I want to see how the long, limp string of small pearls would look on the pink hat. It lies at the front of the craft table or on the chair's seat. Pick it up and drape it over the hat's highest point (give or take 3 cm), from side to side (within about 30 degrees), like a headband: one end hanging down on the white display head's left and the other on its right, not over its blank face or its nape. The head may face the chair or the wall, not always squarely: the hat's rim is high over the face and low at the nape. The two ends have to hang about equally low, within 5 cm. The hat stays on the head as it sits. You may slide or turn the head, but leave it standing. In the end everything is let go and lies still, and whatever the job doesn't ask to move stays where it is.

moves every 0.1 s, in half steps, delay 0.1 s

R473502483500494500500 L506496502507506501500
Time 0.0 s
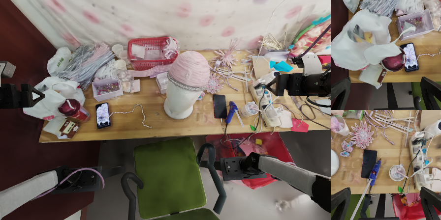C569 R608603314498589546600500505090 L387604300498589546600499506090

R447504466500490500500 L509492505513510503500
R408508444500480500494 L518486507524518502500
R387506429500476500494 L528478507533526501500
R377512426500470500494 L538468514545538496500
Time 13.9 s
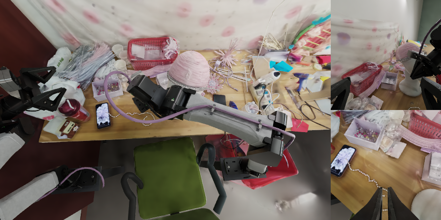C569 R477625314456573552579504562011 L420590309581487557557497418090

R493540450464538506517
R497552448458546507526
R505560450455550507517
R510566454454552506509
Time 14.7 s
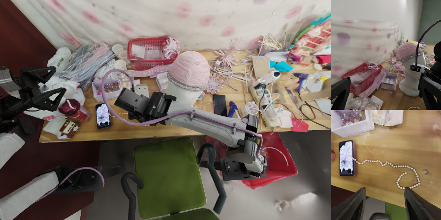C569 R474638303467587538594528518049 L420590309581487557557497418090

R507568457453552503500
R506568458453552503500
R503568459452554502500
R505564463455552501500
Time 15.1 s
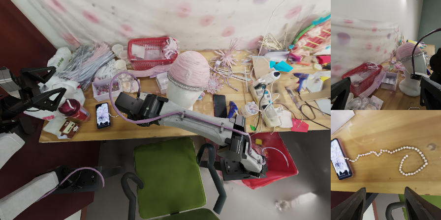C569 R473647298472593526594531488049 L420590309581487557557497418090

R505560465456548503500
R510550472463542501500
R510544475469534497500
R511540483478522495500
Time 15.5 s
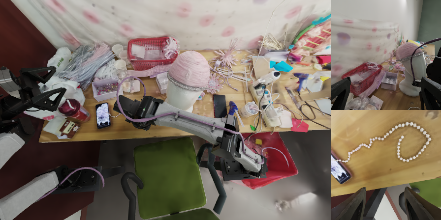C569 R472654293473595514588530463049 L420590309581487557557497418090

R515534492485514493500
R515520497492508494500
R516514500495506493500
R516514500497504495500
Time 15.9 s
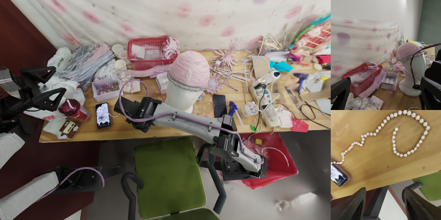C569 R472657291473596509585528455049 L420590309581487557557497418090

R516514500498502493500
R516514500498502493500
R511508499
R510506498
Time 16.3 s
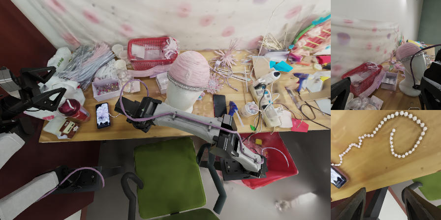C569 R472657291474596509585527454049 L420590309581487557557497418090

R507506498
R506502499
hold
hold
